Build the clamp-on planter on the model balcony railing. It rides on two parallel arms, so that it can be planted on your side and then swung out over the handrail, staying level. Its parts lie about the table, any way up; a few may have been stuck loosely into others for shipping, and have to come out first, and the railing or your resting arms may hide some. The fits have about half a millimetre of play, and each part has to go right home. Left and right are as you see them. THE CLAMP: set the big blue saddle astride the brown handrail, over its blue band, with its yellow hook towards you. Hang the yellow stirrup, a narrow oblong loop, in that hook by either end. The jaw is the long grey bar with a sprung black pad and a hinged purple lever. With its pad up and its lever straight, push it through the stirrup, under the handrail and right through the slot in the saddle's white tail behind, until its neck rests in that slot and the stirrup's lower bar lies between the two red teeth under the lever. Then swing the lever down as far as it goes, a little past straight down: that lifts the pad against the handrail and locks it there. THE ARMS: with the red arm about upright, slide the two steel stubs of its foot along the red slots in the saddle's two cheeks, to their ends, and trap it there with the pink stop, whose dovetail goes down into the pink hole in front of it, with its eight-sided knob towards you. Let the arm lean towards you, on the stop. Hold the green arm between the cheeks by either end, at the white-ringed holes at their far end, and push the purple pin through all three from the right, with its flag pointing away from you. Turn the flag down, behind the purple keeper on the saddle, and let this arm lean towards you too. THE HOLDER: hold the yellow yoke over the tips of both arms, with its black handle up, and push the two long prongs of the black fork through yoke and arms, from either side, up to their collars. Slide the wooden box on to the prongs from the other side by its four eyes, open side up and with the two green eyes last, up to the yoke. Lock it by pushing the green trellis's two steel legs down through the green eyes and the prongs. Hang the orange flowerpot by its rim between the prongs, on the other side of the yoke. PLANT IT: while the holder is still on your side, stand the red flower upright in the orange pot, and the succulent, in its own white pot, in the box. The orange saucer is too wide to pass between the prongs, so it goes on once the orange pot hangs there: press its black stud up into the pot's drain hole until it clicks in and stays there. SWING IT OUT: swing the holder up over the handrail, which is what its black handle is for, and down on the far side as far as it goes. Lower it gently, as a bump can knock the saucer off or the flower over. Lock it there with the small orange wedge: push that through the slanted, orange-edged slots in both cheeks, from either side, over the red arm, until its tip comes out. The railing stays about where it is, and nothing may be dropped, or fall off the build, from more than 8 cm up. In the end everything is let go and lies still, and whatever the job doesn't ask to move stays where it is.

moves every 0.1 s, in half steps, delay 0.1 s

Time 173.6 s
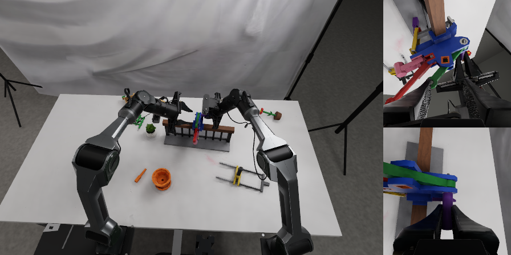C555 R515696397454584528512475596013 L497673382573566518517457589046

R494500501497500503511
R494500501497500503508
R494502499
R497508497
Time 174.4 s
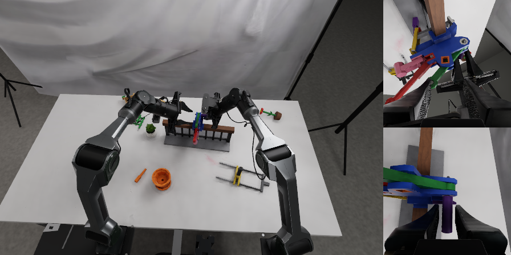C555 R514696397452584526513477596024 L497673382573566518517457589046

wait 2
R507486495
R514476491
R519468490
R518470494
R520472494
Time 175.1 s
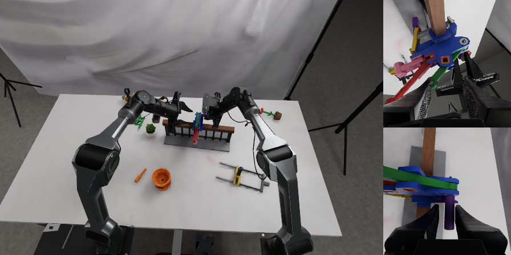C555 R515693395452584525512478597024 L497673382573566518517457589046

R519476496
R518476494
R518476494
R517476496
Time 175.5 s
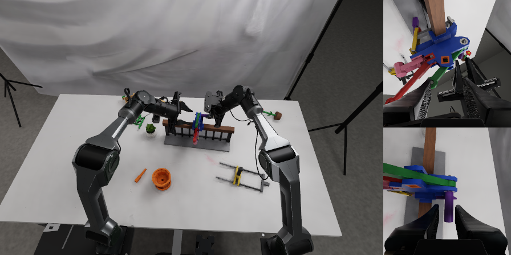C555 R516690394452584526513478597024 L497673382573566518517457589046

R517476496
R515480497
R513482499
R510486500
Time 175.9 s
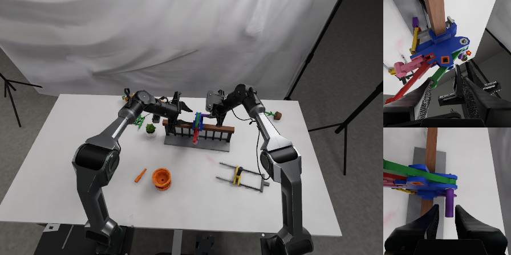C555 R518689394452584525513478597024 L497673382573566518517457589046

R508488500
R510490500
R510490502
R508492502
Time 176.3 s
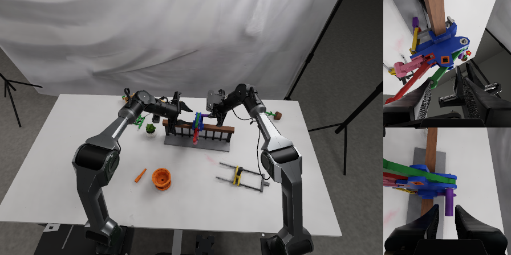C555 R518688393452584526513478597024 L497673382573566518517457589046

R504496501
hold
hold
hold
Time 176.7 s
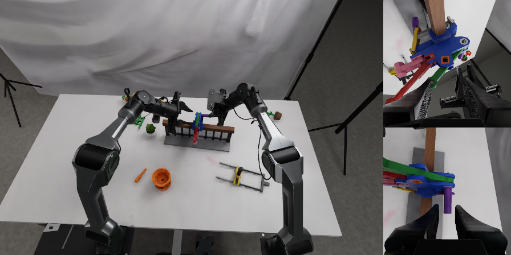C555 R519687394452584526513478597024 L497673382573566518517457589046

hold
R526494485489522502500 L523486470513514505500
R554488471476546505500 L548472443526530512500
R588490463470570504517 L570456407539546517500
R610496466472582498517 L584448384549558519500
R630512468479584491526 L581454371552564522500
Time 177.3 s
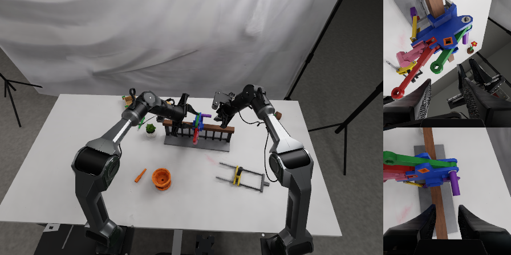C555 R527685387457587525536491593036 L505668374572568515533448578046

R640524468487584487519 L578462366552568522500
R646532470496580483527 L571482366552570524500
R648534470504576482519 L567498368550572526500
R646532470514570483520 L563530383546574531494
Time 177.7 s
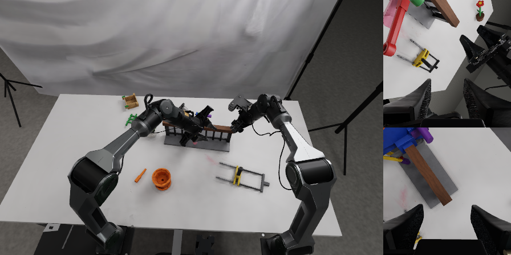C555 R549689381478592532573494568071 L518662353568573508564436543046

R645530467522568483512 L559556401543574536494
R640530462534564487506 L553578428545574537494
R637528455543560493500 L549592448545574539500
R620534439550556505500 L541594464547574535500
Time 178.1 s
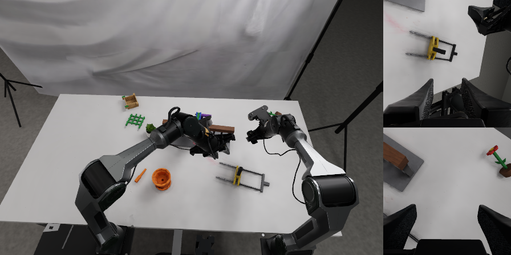C555 R573695373501589545592482534087 L528671337555584500584445497039

R602538429554552516500 L535590471548574533500
R573540424547546529500 L530578478550574532500
R545540426541538538500 L527570481551574530500
R523530442529526533500 L524560485549574528500
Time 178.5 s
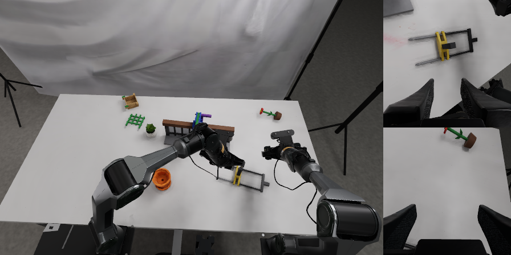C555 R590703360512577563599486498087 L533686332537593503582468452038

R513522454522520530500 L522554486550576526500
R503508478514510518500 L521546490548576525500
R497500495510504510500 L522542493548578525500
R495496505506498501500 L520536494548578525500
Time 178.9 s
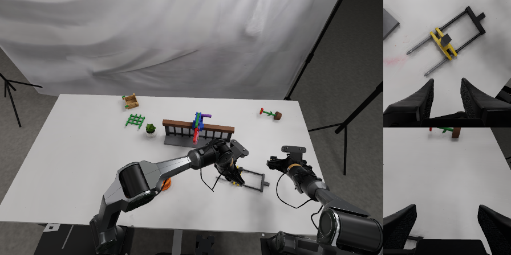C555 R593707352510572569599501484087 L536696329525596512557496418038

R496494507 L520532494548578525500
R496496507 L519526496547578527500
R497498505 L517522496547576529500
R497498505 L517520498546576531500
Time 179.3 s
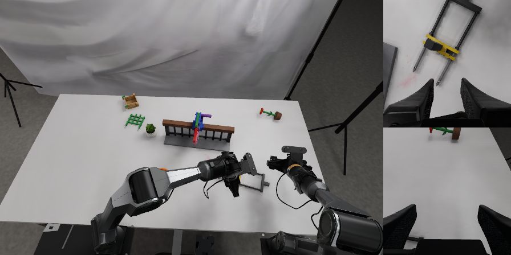C555 R593706352510571570599502484087 L538701329518595526516524404038

R497500503 L516516500546576531500
L516514502546576533500
L514512501545576537500
L512512501546574541500
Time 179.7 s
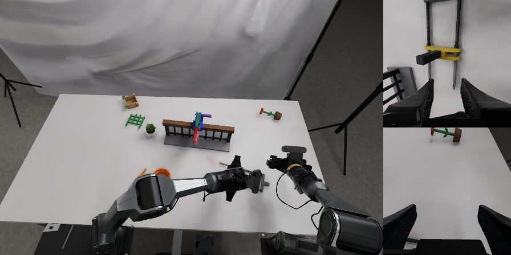C555 R593706353509570571599502485087 L540703329516589542471545415038

L512512501546572541500
L512508503546570543500
L512506503545570545500
L514502503547568547500
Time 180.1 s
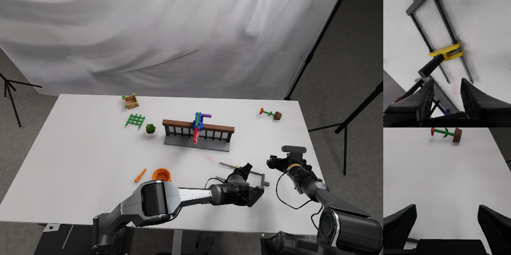C555 R593706353509570571599502485087 L542704330515581557433551446038

L516500504549568548500
L516498504550566550500
L517496506550564552500
L518494504550562552500
